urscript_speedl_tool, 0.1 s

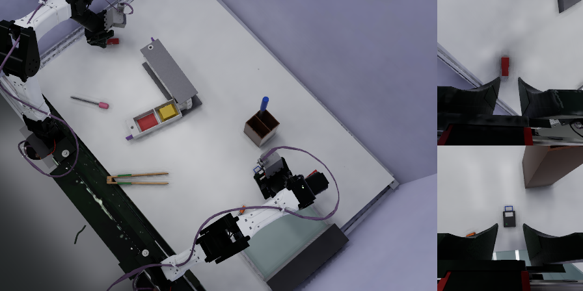R 156 1295 206, -41 70 59, 82 0 57, 58. L -408 1317 703, 42 91 -1, 12 -6 -99, 41. Camera 1356, 0 97 23, 100 0 0

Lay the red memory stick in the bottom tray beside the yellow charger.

speedl(in_tool([0.000, 0.000, 0.000, 0.00, 0.00, 0.00]), a=5) # right
rq_move(83) # right
speedl(in_tool([0.000, 0.000, 0.000, 0.04, -0.01, -0.01]), a=5) # left
rq_move(131) # left
